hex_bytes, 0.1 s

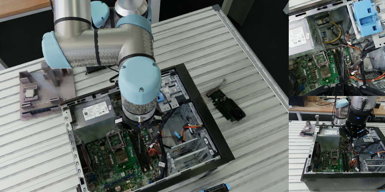R -18 681 242, -3 100 4, 100 3 9, 2. Camera 887, 0 89 46, 100 0 0

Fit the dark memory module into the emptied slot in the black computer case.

7F78058FF8058027B5FEE
